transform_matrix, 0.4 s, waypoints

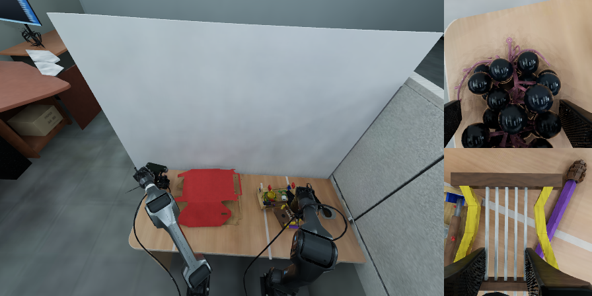R 289 -268 86, 14 -18 -97, -91 -41 -6, 38. L 421 457 25, 38 -2 -92, -15 -99 -4, 98. Camera -120 79 924, 69 3 -72, 8 -100 3
right matrix: 0.386 -0.912 0.141 0.289 -0.897 -0.407 -0.176 -0.268 0.218 -0.059 -0.974 0.086; gripper: 0.038
left matrix: 0.911 -0.151 0.383 0.421 -0.155 -0.988 -0.020 0.457 0.382 -0.041 -0.923 0.025; gripper: 0.098

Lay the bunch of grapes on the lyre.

right matrix: 0.184 -0.973 0.143 0.292 -0.946 -0.215 -0.243 -0.236 0.266 -0.090 -0.960 0.088; gripper: 0.025
left matrix: 0.911 -0.150 0.384 0.420 -0.154 -0.988 -0.021 0.457 0.383 -0.040 -0.923 0.025
